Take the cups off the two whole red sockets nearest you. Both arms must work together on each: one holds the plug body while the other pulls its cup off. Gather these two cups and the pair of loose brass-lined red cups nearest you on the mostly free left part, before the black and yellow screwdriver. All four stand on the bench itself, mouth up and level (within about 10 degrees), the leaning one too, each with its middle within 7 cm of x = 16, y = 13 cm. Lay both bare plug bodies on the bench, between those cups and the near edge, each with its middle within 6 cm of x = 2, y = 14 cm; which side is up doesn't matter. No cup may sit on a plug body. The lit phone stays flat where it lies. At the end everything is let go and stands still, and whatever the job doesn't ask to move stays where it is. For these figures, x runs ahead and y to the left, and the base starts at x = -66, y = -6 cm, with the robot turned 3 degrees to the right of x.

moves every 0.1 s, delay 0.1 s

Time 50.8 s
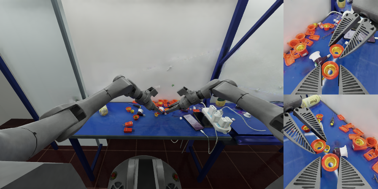C529 R546625409438572532546500589045e606567296 L534624407561573532546501411045e427556317 E500530

R446503494499501501490 L443502510
R444504492 L441502510
R443504492 L440502511
R442504493 L439503511499500500490
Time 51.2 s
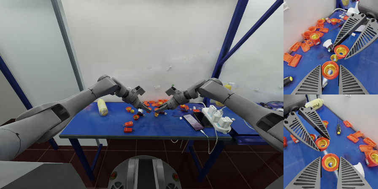C529 R526625408438571533547501588045e600571299 L512624410561573532546500411045e416553313 E500530

R442502494500500500490 L439502511
R443500495 L439501512
R443500495 L439502512
R443500495500501500490 L438502512
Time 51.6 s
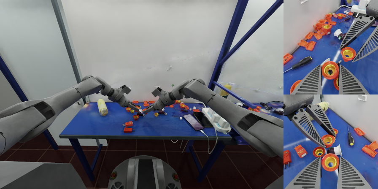C529 R504626406438571533548501588045e588574302 L490624414562572530545499411045e408548310 E500530

R444500496 L444509511
R443502495 L449516510
R452511497 L470523506
R461519498 L488526503
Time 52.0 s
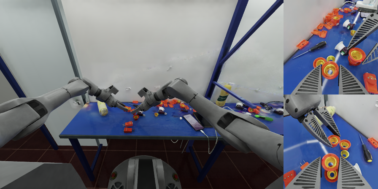C529 R482626405438571533549502587045e575576305 L469628418561573531546499411045e406545309 E500530

R479523499 L499522500
R492525499 L500518499
R500522500 L500513500
R500517499 L499511500
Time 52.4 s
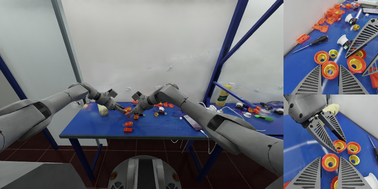C529 R474634405438571533548502588045e568578305 L468635418562572531546499411045e408547311 E500530

R500513500 L499507500
R501511500 L499505500
R501508500 L498504500
R501506499 L499504500
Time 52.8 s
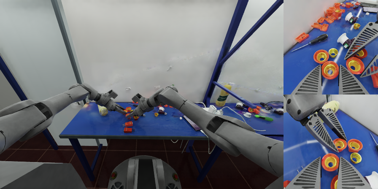C529 R474637405438571533548502588045e568579304 L468636418562572531546499411045e408548311 E500530

R501505499 L499504500
R500504500 L498503500
R500503500 L499502500
R501503500
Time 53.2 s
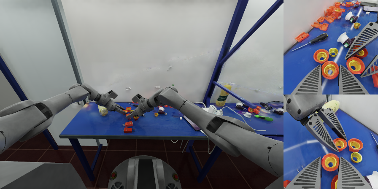C529 R474637405438571533548502587045e568579304 L468637418561573531546499411045e409548311 E500530

R501503500
hold
hold
hold
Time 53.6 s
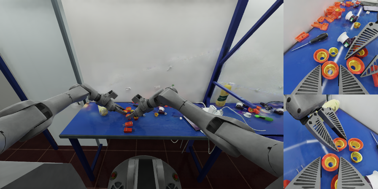C529 R474638405438571533548501588045e567579304 L468637418561573531546500411045e409548311 E500530

hold
R500500500500501500514 L500500500500500499514
R500500500500501500512 L500500500500500499513
R499499499500500500511 L500500499500500500512
hold
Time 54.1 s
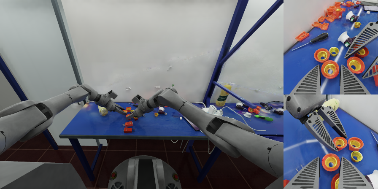C529 R474639405439572534549501587054e567579303 L468637418561573531546500411054e409548311 E500530

hold
hold
hold
R503490499 L497490499
R505481498 L494481498
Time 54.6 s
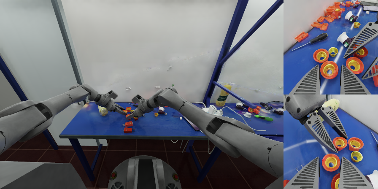C529 R474638405439572534549501587055e568579303 L467637418561573531546500411055e408548310 E500530

R510470494 L489470495
R514462491 L486462492
R521460488 L479459489
R525462485 L474460486
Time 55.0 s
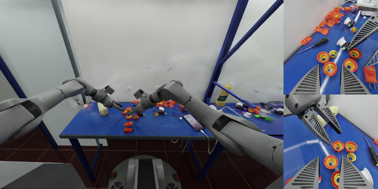C529 R479625402439571534549501587055e572578304 L463625416561573531546500411055e402544306 E500530

R523470486 L475467487
R520477488 L479474489
R510489492 L490486494
R503497496 L498494498e497491499
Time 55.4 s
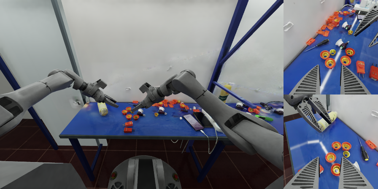C529 R487614398439571534549500587055e580576305 L454614412561573532546500411055e395539301 E500530

R499500497 L502498498e499493501
R499500497 L499494502
R499500497 L502496502
R499500497 L503497501
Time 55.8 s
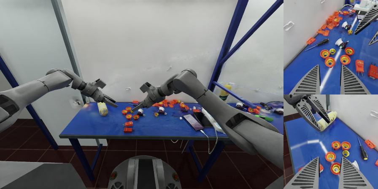C529 R488613397439571534549500587055e580576305 L453613411561573531546500411055e394537301 E500530

L502499500
hold
hold
hold
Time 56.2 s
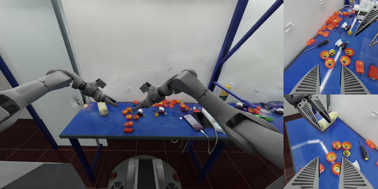C529 R488613397439571534549501587055e580576305 L454613411561573531546500411055e394537301 E500530

hold
hold
hold
hold
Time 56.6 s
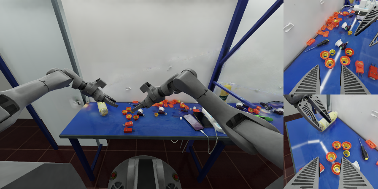C529 R488613397439571534549501587055e580576305 L454613411561573531546500411055e394537301 E500530

hold
hold
hold
hold
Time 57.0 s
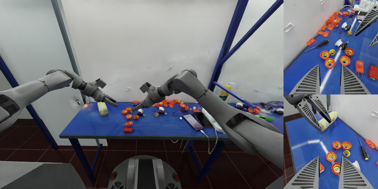C529 R488613397439571534549501587055e580576305 L454613411561573531546500411055e394537301 E500530

hold
hold
hold
hold
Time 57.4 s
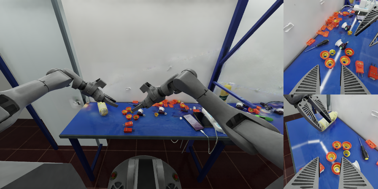C529 R488613397439571534549501587055e580576305 L454613411561573531546500411055e394537301 E500530

done
